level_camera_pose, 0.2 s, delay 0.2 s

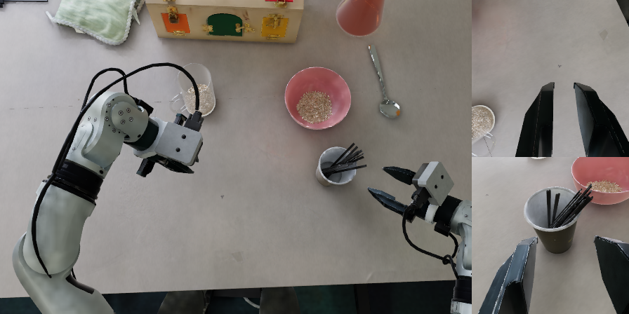R 251 737 131, -73 46 51, 63 15 76, 43. L -80 671 149, 54 81 -22, -37 -1 -93, 16. Camera 860, -1 97 23, 100 1 0
R563684283427546551563515576043 L480668287554581478463499407016

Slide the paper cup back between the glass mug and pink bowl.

R561700283423541549557508582044 L480668287554581478463499407017
